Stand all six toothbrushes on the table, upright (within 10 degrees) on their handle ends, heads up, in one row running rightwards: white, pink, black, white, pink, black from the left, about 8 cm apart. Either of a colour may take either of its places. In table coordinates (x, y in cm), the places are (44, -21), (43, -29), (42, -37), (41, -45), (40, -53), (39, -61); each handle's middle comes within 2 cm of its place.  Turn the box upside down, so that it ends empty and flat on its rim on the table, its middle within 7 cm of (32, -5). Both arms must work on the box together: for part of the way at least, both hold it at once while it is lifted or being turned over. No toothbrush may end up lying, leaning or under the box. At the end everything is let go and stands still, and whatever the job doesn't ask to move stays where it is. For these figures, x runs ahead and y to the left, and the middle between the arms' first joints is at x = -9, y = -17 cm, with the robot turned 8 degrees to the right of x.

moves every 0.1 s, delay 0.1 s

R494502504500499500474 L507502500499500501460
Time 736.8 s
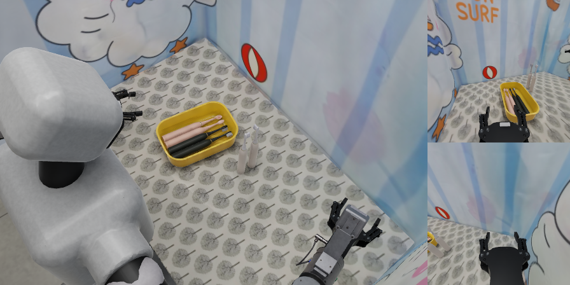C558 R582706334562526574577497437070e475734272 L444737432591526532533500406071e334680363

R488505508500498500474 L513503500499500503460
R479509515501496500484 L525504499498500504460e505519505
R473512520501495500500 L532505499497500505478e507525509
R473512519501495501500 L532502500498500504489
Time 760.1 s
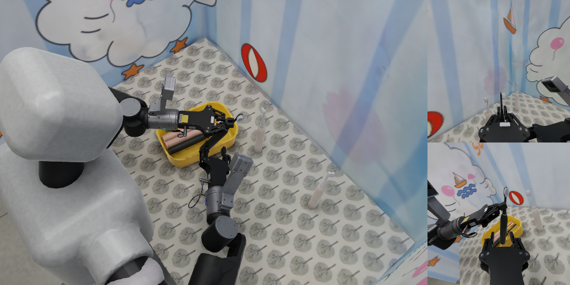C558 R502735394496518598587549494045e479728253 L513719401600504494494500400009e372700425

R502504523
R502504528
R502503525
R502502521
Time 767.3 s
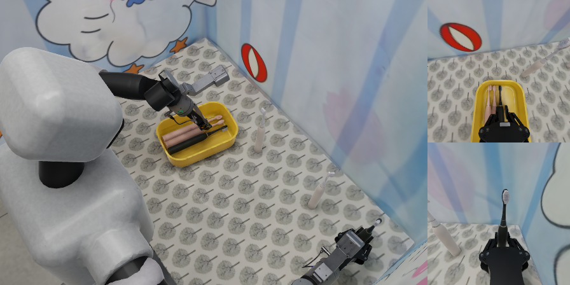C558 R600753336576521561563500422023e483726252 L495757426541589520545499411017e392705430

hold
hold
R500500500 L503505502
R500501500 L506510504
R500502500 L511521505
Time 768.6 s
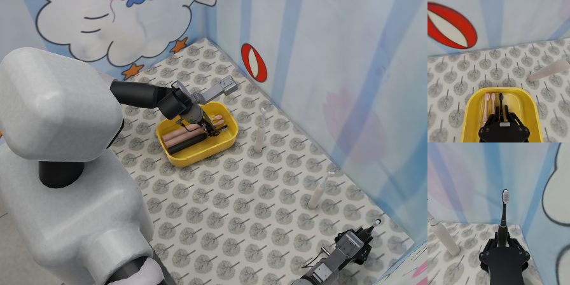C558 R600755336576521561563500422023e483726252 L502773430541589521545500411017e396709427

R500501500500501500524 L499506499500501500483
R500501500500501500524 L500503500500501500483
R499500500500500500519 L499502500500500501491
L499501501500500501491
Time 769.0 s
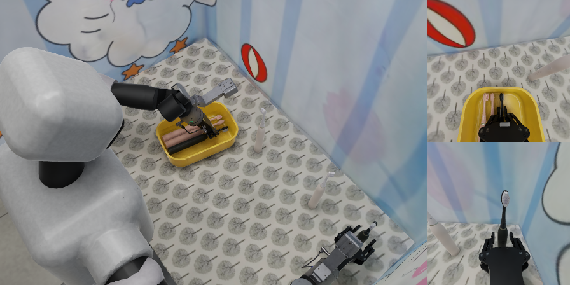C558 R600755336577521561562500422045e483727253 L502774429541589520544500410010e396710427

L499501500500500500491
hold
hold
R494499495 L499494501
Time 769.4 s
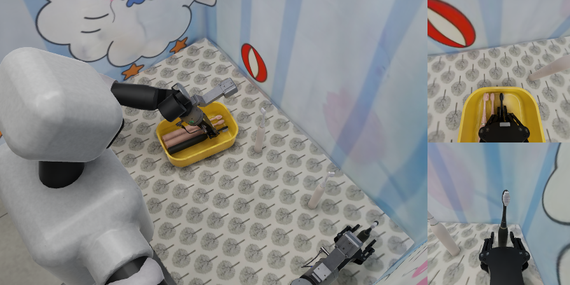C558 R600755336576521561562500422045e482726252 L502774429541589520544500410010e396709427

R487497489 L499486501
R477496485 L500474501
R471495483500499501500 L501466502
R468495484 L502464503
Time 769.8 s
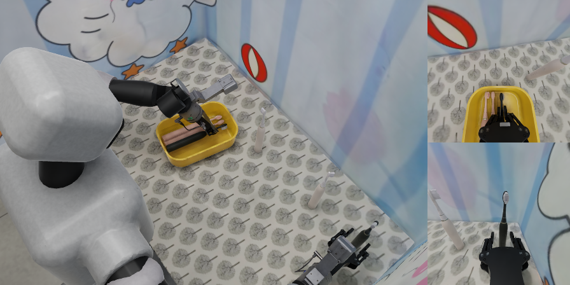C558 R592753332576521562563500422045e477725247 L501766428540589519544499410010e396708428

R468498497501497502500 L505465501502501497491
R467500510502495504500 L507464498502502495491
R466500517502494504500 L507464496501503494491
R478501512501496503500e488500500 L505476500501502496491e499487509
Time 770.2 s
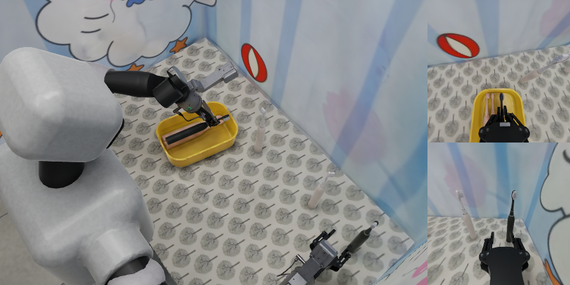C558 R579751334571522567568504426045e469722242 L503752427546587519542498409010e396705431

R478502513501495503500e489501502 L506484498502502494491e496489507
R474500517502495503500 L509486495503504491491
R470501520502494504500 L509485491502505490491
R479502514501496503500 L505492494501503494491
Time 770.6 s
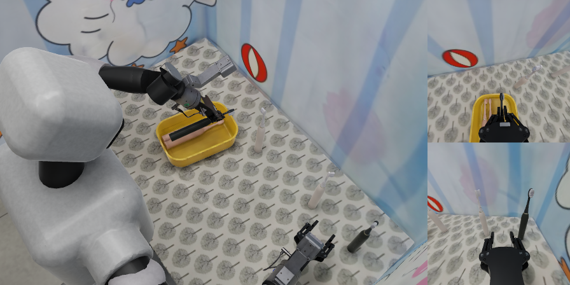C558 R569751341565523572573508432045e465722242 L507746425556580519537496407010e394702432

R479501514501496503500 L505491495502502494491
R473501519502494504500 L508489493502503491491
R468501522502493505500 L508488490502505490491
R479501514501496503500 L504494494501503494491
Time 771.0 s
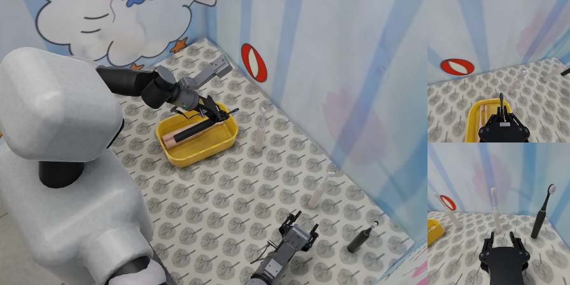C558 R560752348558525577577513438045e463721241 L510741422567572518532494405010e390702432

R478500514502496503500 L503494494501503494491
R473500518502494504500 L505490493502504492491
R468500522502493504500 L504490491502505491491
R479500515501496503500e492503505 L502494493501503494491
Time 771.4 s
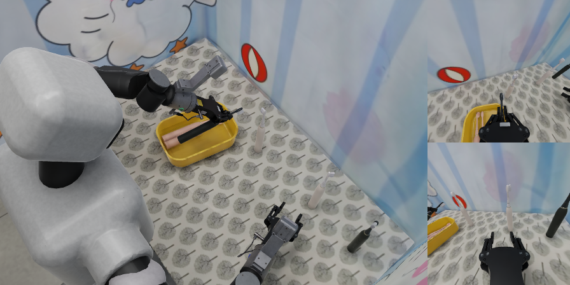C558 R550751355551525582581518444045e462721242 L513737419576563516526493404010e387700432

R479501515501496503500e491503506 L501495493501503495491
R474500518502495503500 L503491492502504491491
R468500521502493504500 L502491491502504490491
R479501514502495503500 L500497493501503495491
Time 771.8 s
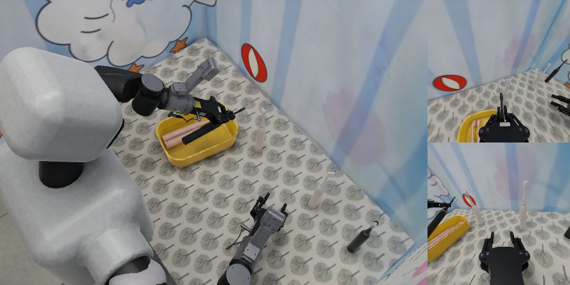C558 R540751362544526586584523451045e460722243 L514733416584553513520493402010e383699432

R480500515502496503500 L500496493501503495491
R474501519502495504500 L501491492502504491491
R469499522502494504500 L499492490502505490491
R479499514501496503500 L498497493501503495491
